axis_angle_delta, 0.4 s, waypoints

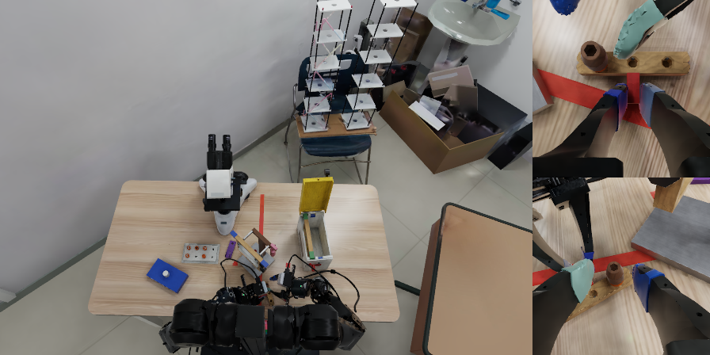R 196 -38 56, 17 87 -46, 98 -19 -1, 33. L 164 -11 14, 22 -63 -74, -94 -33 0, 10. Camera -104 -26 1325, 52 1 -85, 3 -100 1

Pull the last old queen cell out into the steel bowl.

right position: 0.3 0.5 -2.4; rotation: -0.79 -0.51 0.32 1.8; gripper: 3.4
left position: 0.0 0.0 0.0; gripper: 0.0
